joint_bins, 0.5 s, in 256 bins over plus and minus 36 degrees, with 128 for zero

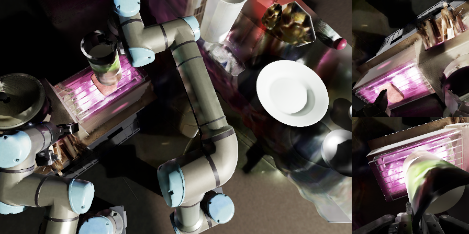R joints 103 -69 53 -96 -81 4, 663 82 470, 31 24 -92, -22 96 17, 13. L joints 72 -126 112 -103 -83 -14, 372 300 425, 46 -1 -89, 3 100 0, 87. Camera 73 1 1214, 33 -13 -94, -17 -98 8

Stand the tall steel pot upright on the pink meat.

131 136 126 123 130 124 0 128 128 128 128 128 128 255
